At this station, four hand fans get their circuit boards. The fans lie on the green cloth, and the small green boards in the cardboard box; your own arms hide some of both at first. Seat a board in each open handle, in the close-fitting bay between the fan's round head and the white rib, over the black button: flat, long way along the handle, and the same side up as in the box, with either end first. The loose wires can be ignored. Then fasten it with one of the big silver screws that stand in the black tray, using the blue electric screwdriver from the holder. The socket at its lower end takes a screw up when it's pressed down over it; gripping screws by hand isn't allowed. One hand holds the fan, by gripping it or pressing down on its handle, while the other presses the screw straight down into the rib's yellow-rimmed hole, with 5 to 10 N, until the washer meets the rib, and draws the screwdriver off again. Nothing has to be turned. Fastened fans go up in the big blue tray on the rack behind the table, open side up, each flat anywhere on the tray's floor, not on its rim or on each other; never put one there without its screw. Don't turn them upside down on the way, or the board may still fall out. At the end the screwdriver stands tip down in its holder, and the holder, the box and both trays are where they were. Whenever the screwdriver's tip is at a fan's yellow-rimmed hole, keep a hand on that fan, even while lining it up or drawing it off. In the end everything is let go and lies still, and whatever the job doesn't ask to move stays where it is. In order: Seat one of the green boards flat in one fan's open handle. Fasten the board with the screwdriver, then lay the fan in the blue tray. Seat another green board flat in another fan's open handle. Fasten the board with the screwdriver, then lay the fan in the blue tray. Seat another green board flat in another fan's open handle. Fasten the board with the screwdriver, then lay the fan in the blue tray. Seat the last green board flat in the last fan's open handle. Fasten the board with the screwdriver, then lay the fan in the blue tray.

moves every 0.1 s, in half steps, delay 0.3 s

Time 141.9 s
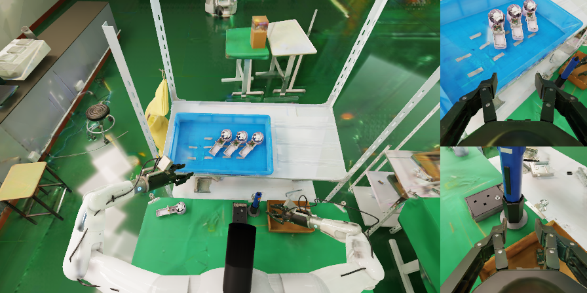C551 R572811388430554547557501582045e631727294 L463737402564546561570495429059e391708293

R514500507493500488500 L450536459496500499500
R513500509493498488500 L453544470494498501500
R514500507493498488500 L455548477494498501500
R512500508493498488500 L457556485493498503500
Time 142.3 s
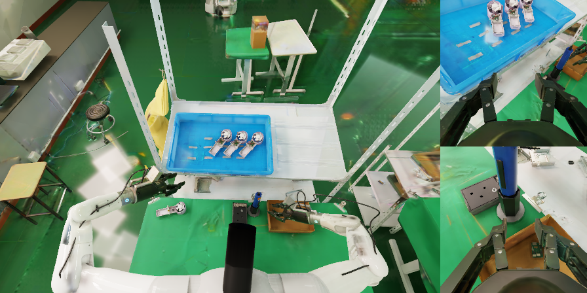C551 R575812388435562544556501583045e632722296 L454741392566546559569494428059e388708282

R510502507493498488500 L461560490494498506500
R512500508495498487500 L463562497494498506500
R507500507493498488500 L464566500494498506500
R510502507493498488500 L467566502496496507500
